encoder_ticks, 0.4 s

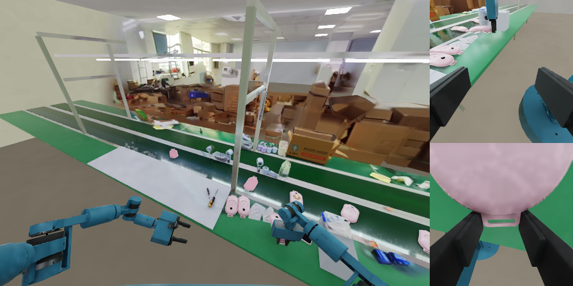R joints 129 -83 51 56 28 -86 -144, 486 -382 69, 0 0 -100, -16 -99 0, 38. L joints -127 -73 165 -42 -142 57 123, 474 139 169, -8 -93 -36, -100 8 0, 68. Torso joints 420. Base. Camera 53 -4 949, 87 0 -50, 0 -100 1
3511,1099,2631,2686,2363,1072,414,38,602,1221,3928,1571,427,2701,3444,68,420,0,0,2048

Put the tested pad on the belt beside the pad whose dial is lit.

3511,1099,2631,2686,2363,1072,414,0,602,1221,3928,1571,427,2701,3444,67,420,15,-13,2058
